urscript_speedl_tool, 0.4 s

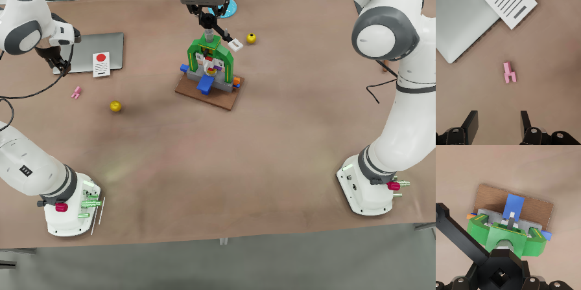R -39 715 769, 0 100 0, -99 0 10, 47. L -588 859 690, -23 97 7, 81 23 -54, 49. Camera 1057, -1 91 41, 100 1 0

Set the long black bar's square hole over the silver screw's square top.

speedl(in_tool([0.000, -0.001, 0.025, 0.00, 0.00, 0.00]), a=5) # right
rq_move(235) # right
speedl(in_tool([0.000, 0.000, 0.000, 0.00, 0.00, 0.00]), a=5) # left
rq_move(112) # left
